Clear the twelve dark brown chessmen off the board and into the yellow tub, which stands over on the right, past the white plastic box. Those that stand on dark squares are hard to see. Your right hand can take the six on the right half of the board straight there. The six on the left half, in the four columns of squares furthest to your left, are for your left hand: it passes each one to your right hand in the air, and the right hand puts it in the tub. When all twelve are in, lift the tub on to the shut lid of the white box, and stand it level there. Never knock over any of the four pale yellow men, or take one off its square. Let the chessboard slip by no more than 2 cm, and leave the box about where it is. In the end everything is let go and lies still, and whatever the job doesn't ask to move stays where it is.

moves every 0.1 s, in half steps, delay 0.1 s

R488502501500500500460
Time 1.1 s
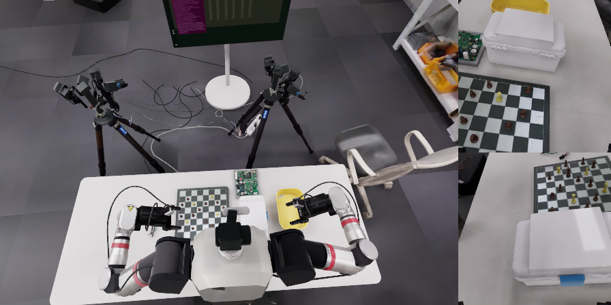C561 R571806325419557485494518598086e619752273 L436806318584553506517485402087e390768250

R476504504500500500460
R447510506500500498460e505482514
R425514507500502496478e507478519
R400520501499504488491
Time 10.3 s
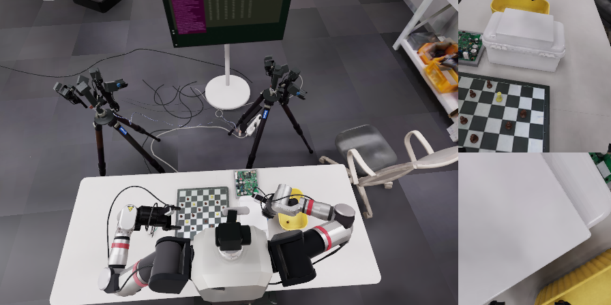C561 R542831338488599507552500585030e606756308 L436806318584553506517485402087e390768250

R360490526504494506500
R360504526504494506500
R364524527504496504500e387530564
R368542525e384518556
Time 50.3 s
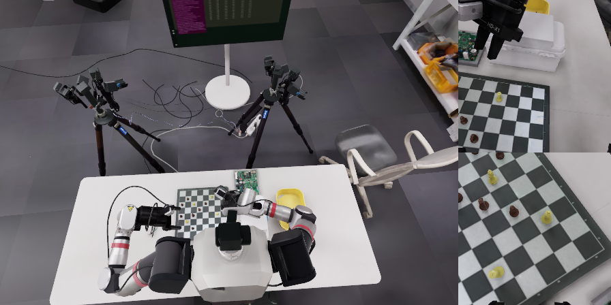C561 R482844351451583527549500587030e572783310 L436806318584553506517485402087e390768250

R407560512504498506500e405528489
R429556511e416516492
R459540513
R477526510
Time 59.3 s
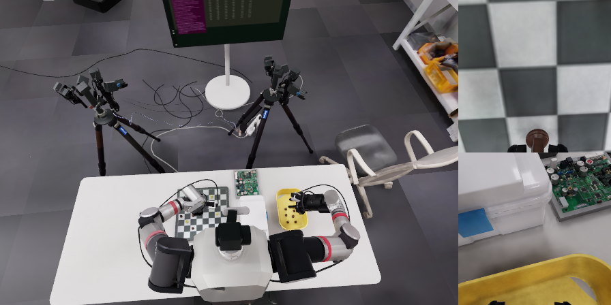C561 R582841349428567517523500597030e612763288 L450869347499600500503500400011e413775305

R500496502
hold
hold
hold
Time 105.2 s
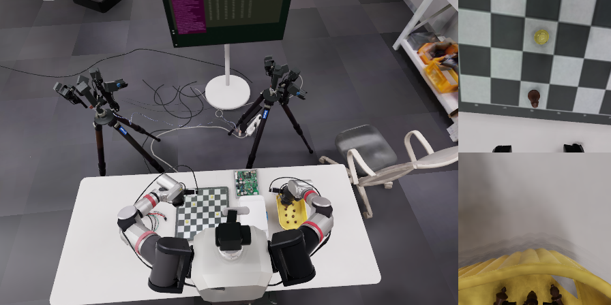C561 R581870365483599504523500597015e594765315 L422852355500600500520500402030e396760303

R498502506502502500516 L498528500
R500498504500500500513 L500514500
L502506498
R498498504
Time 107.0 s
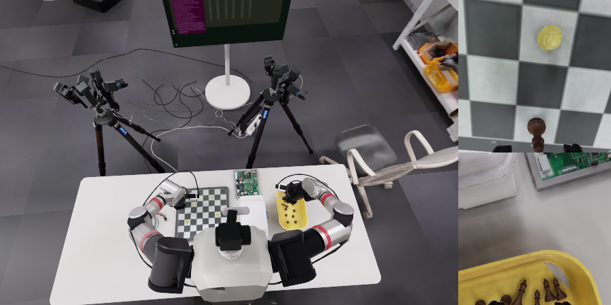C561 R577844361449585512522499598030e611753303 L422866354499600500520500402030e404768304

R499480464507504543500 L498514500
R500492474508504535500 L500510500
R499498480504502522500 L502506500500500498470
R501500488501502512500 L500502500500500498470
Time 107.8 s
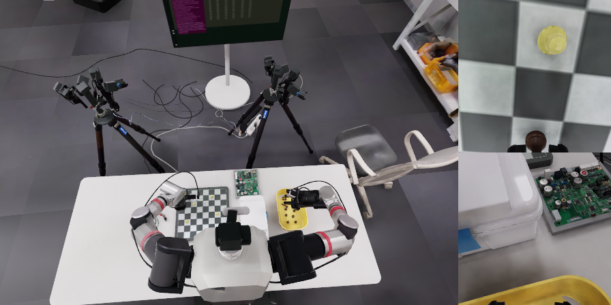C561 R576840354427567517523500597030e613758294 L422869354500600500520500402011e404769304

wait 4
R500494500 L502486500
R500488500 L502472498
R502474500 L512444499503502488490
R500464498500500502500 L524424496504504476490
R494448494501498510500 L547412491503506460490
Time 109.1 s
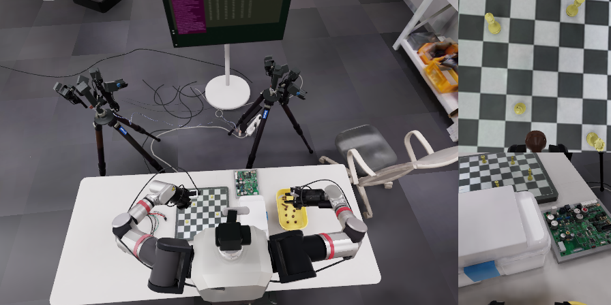C561 R571822350416551515519501598030e616753289 L443841350548587501512495401011e392762294

R450468464505492538500 L594442481506506442490
R444484464503492538500 L602448477504508442490e520550469
R438490466505492536500 L602452479502506444490
R428496469506492534500 L608456479504506444490
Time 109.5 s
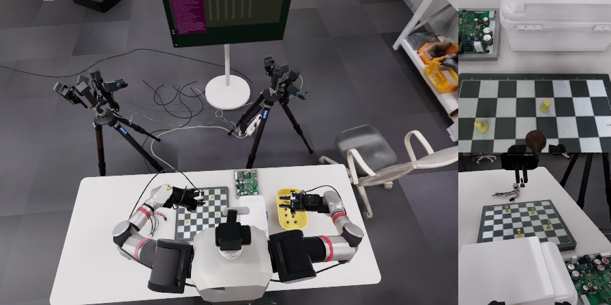C561 R559817342404525511512501599030e613761286 L464829345581559500504495400011e395770288

R424500473504492532500 L610460480504506444490
R421502478504494528500 L614462480502506446490
R421502484502496522500 L616466480502506448490
R429502489501496514500 L618470480503506452490
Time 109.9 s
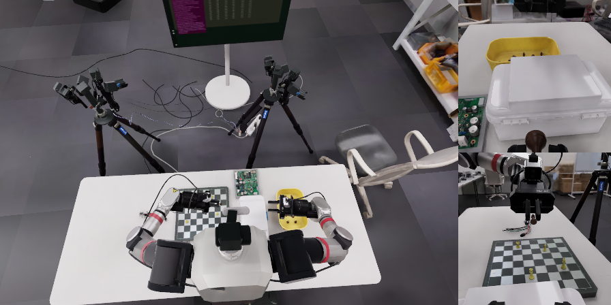C561 R543817337400504507508500600030e607771285 L488821341597523496497498400011e408782286

R436502494501496510500 L620476482503504456490
R450502496 L603482487502504472490
R458502499 L587488492499502486490
R472500500 L556494498
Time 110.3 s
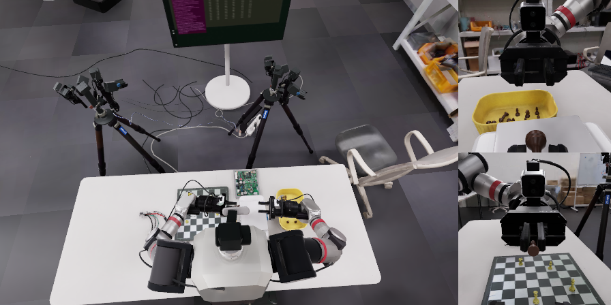C561 R532817337400499506506500600030e603775285 L510818338600501495495499400011e422790287

R482500499e502496506 L536498497
R490502499e504494506 L516500499
L506498498
hold
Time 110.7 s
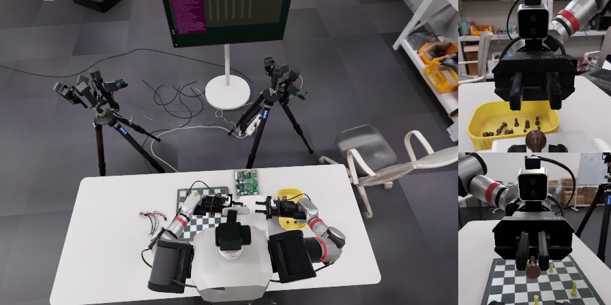C561 R530817337400499506506500600030e603775286 L515818337600500495495499400011e426791287

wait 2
R492500499
R486500501
R470500502
R458500501
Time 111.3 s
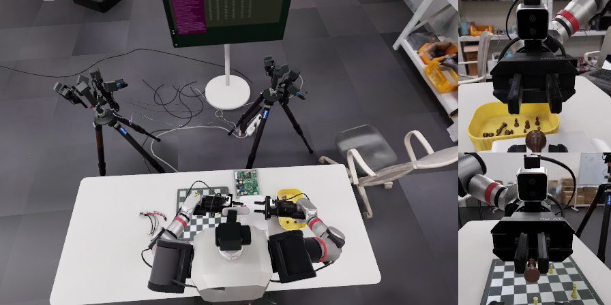C561 R527817337400500506506500600030e602776286 L515817337600500494494500400011e426791288

R456498499
R460500499
R468500500
R474500500
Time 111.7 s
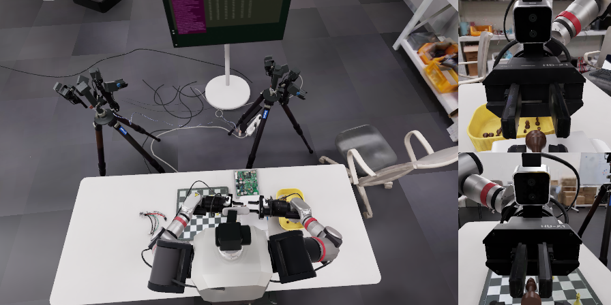C561 R519817338400499506506500600030e601777287 L515817337600500494494500400011e426791288

R482500499
R488500499
R494502500500498498470
R496502498500498498470
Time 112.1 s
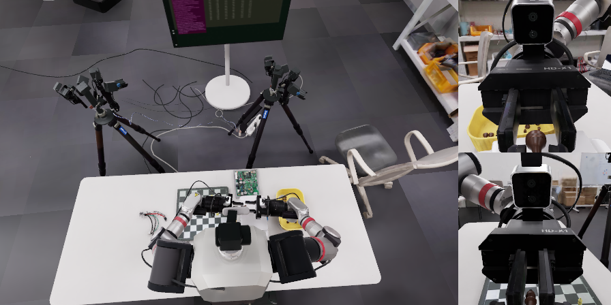C561 R516817338400500506506500600016e600778287 L515817337600500494494500400011e426791288

R498500498500500500485
R500500498500500500487
R500500498500500500487
R500500498500500500487
L500500500500500500520
L500500502500500500520
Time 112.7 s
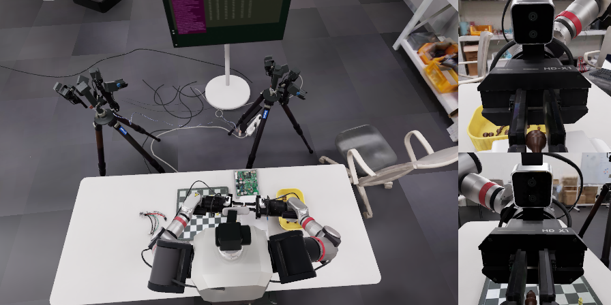C561 R516817338400500506506500600015e600778287 L515818337600500494494500400016e426791288

L498500502500500500514
L496500500
R512502501 L490500499
R524502500 L484500501500498502500
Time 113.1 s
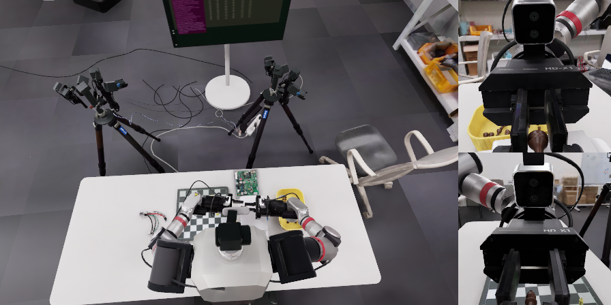C561 R517817337400500505505500600015e601777287 L514817337600501494494500400030e424790287

R556504504499502490490 L472500502499496508500
R578508505497504482490 L460500501499496512500
R599516513494504466490 L444500500499492518500
R609522516491504455490 L432500499498490524500
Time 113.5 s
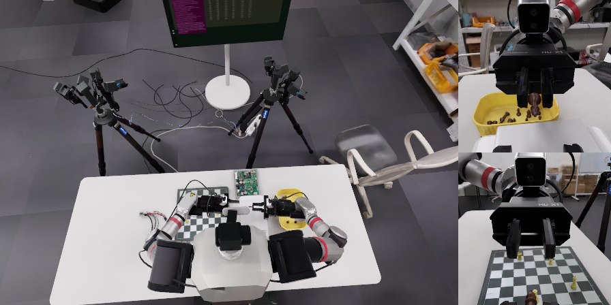C561 R532819338401515506507502600015e607769286 L506817338600509498498498400030e416787284

R611526520494506447490 L422498495498490528500
R605532519494506445490 L416496494498488530500
R599538521492504443490 L412496490498486532500
R595542523492504441490 L413494488498486532500
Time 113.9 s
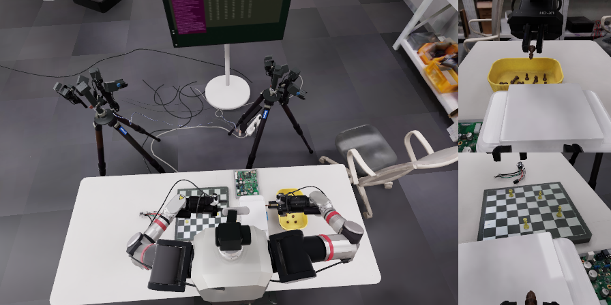C561 R555827342416553508512504599015e616753289 L489817337595531507508497400030e400778278

R590542526494504441490 L411492486498488530500
R586546526494506443490e502462528 L411492486498490530500
R580554528494504443490e494480534 L409492486496490530500
R576558527492504443490 L409490486496488528500
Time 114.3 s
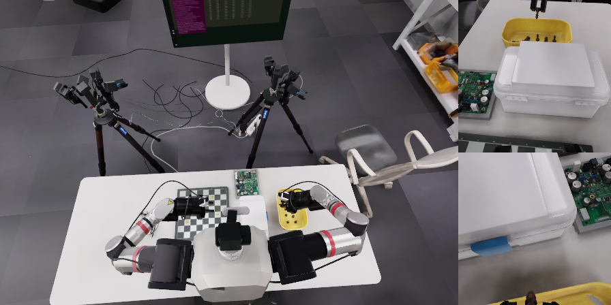C561 R574838347447584507518504598015e617744296 L470815334585551514518497402030e386763272

R570566529494504445490 L409490484498490524500
R564574529496504448490 L409490482498492522500
R547576521495502458490 L417490484499492518500
R535574516494502466490 L425490485499494516500
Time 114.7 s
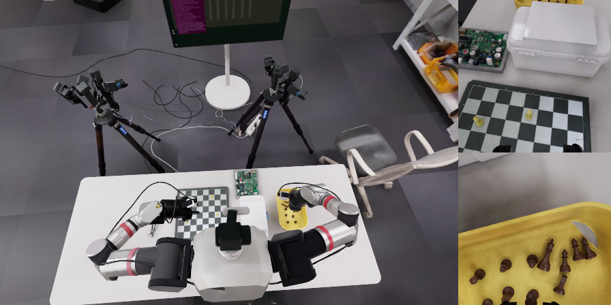C561 R588853352482598504523500597015e612748304 L451812331574564519525499403030e378748266

R521566510497502480490 L437492486497496512500
R510556507500500494490 L445494486497496510500e494470474
R506538504 L455496489500496506500e498482476
R502526500 L465496491500498504500
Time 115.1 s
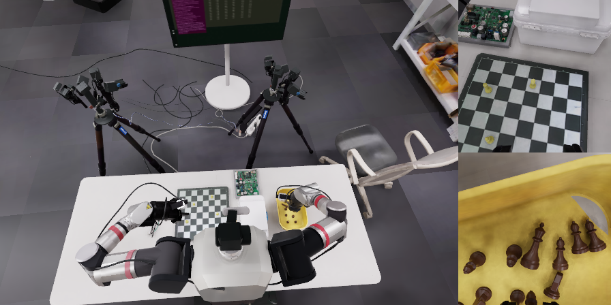C561 R591865354491600503523499597014e606756308 L440811329569569520528501404030e376739262

R500512500500500500517 L474498494
R498504498500500500517 L482500497
R500502498500500500512 L490500497
hold
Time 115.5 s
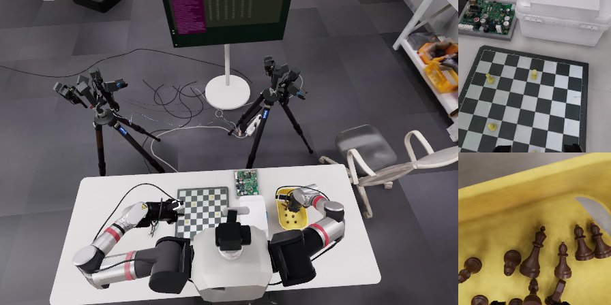C561 R591866354491600503523499597030e605758308 L436810328568570520528500404030e376738260

hold
hold
hold
R502488500
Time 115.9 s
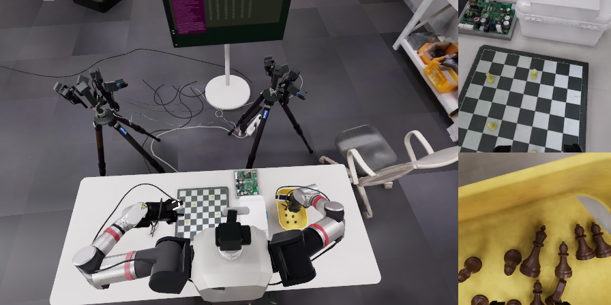C561 R591867354491600503523499597030e606757308 L436810328568570520528500404030e376737260

R500476500
R506448500498510500500
R510426501498520502500
R520412501500538504500
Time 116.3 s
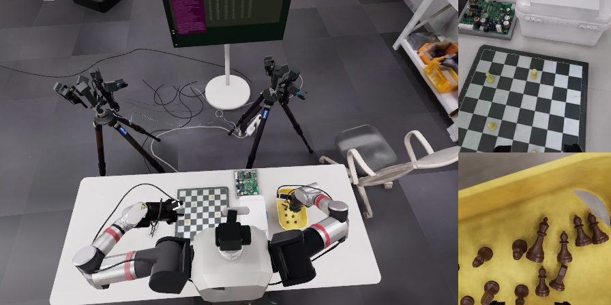C561 R592857353491600502531501595030e610750306 L436810328568570520528500404030e376737260

R526410496500552504500
R537428491498558504500
R539444489496560504500
R539460489496560504500
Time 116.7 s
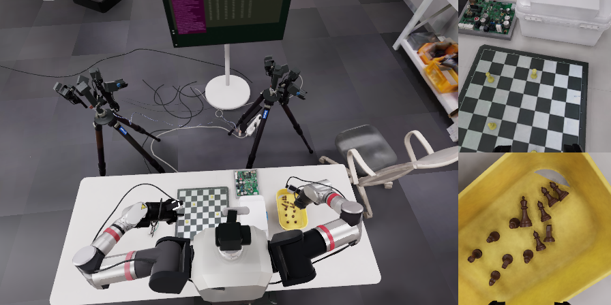C561 R599842351489599504568505573030e616738302 L436810328568570520528500404030e376737260

R537472491498562506500
R537492491498562506500
R537506491496562504500
R533530492496560504500
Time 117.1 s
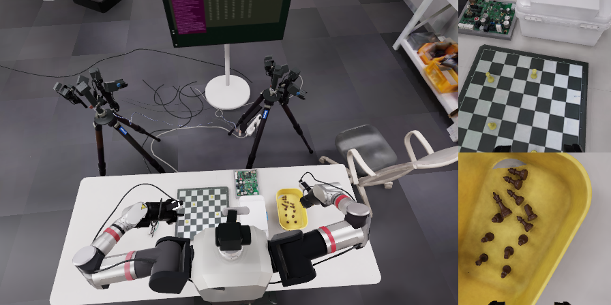C561 R607839349488599507594509533030e617735299 L436810328568570520528500404030e376737260

R528552494496556504500
R512566495496536504500
R504568500500518502500e486566501
R498550502500508502500e488552499
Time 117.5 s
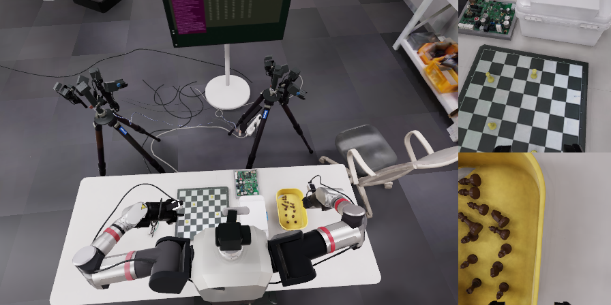C561 R610852348488599509599512506030e616742299 L436810328568570520528500404030e376737260

R496530502
R498512506
R498502506
R500498506
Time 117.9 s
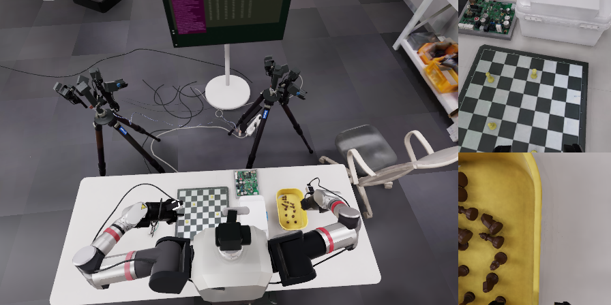C561 R610856348487599508599512504030e615748299 L436810328568570520528500404030e376737260

R500498504
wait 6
R500510500
R498518500
R494534500
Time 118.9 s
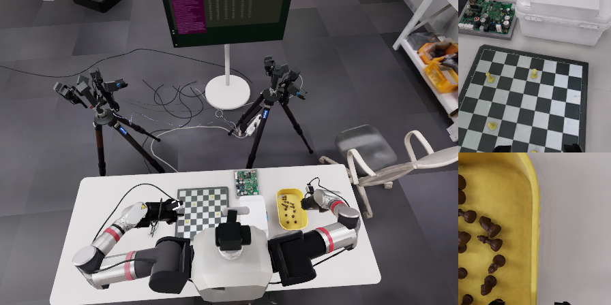C561 R610858349487599508599512504030e614750299 L436810328568570520528500404030e376737260

R496548502500502500500
R494546500
R494536500
R496524500
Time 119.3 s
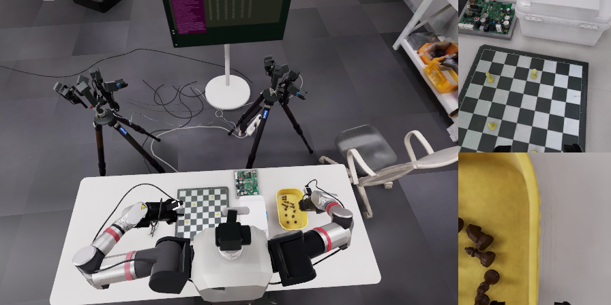C561 R609866349488599509599512504030e610757301 L436810328568570520528500404030e376737260

R496514500500502500500
R498508500500502500470
R498504498500500500470
R500502498500500500485
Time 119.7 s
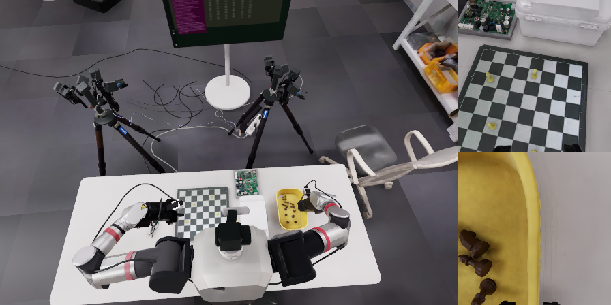C561 R609868350488599509599512503004e609759301 L436810328568570520528500404030e376737260

hold
hold
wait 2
R500496498
R500488498
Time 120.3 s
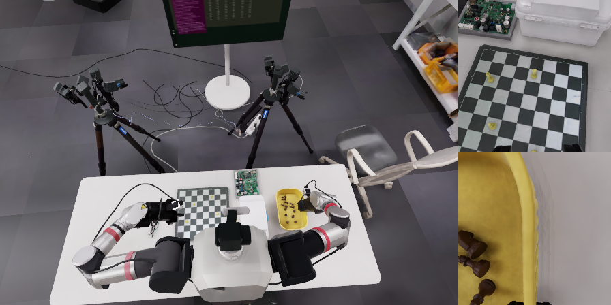C561 R609868349488599509599512503004e610758301 L436810328568570520528500404030e376737260

R500470498
R500458500
R498442500
R496430498
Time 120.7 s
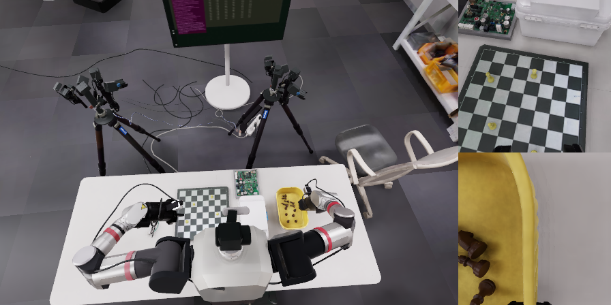C561 R608859350487599509599512502004e613750300 L436810328568570520528500404030e376737260

R486416493
R477410490
R461414489
R447416488
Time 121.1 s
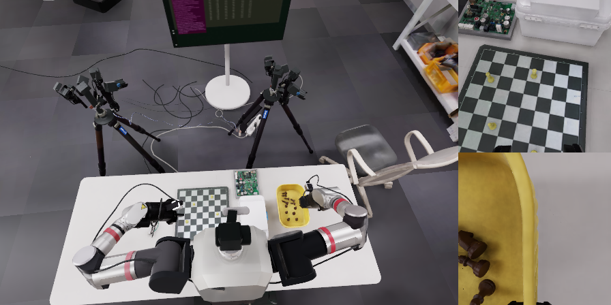C561 R603841348488599509599512502004e618735298 L436810328568570520528500404030e376737260

R433428483
R427438483
R415450482
R411458482
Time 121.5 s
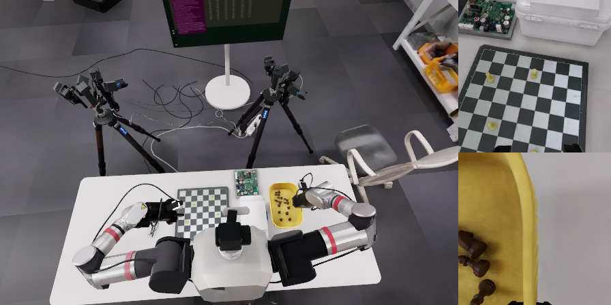C561 R587829343488599508599512501004e619725297 L436810328568570520528500404030e376737260

R409470484
R413478484502496500497
R415490484
R421496486502496500497e495552514
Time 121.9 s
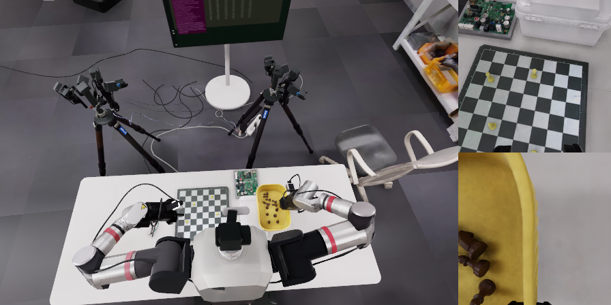C561 R570825339488599508599512502004e618728299 L436810328568570520528500404030e376737260

R429502489e493562512
R435508487500496502497
R445516488
R452520493
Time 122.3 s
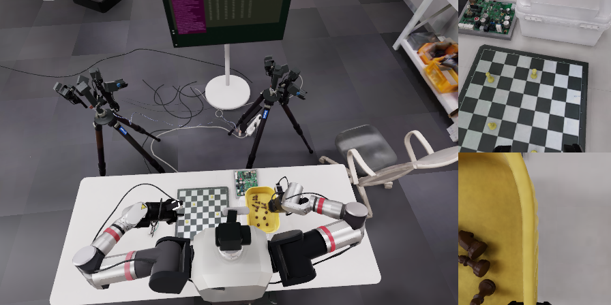C561 R556827336488599508599512505004e615740301 L436810328568570520528500404030e376737260

R466522494e487570491
R474524494
R486524499
R492520499
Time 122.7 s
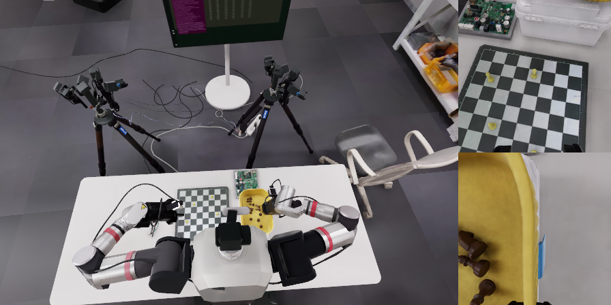C561 R551832335487599508599512505004e613751301 L436810328568570520528500404030e376737260

R498514500e494538477
R500510500e496540474
R500504502
hold
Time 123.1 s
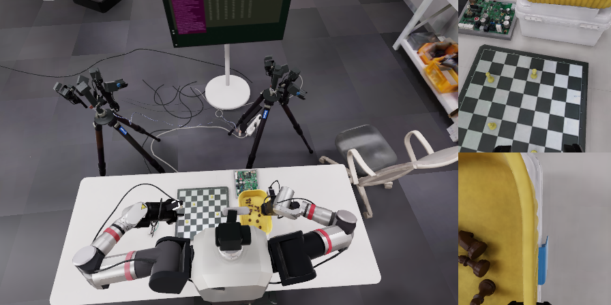C561 R550834335487599508599512505004e612756298 L436810328568570520528500404030e376737260

hold
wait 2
R500500500502500500527
R500498500502500500527
R498498498500500500518
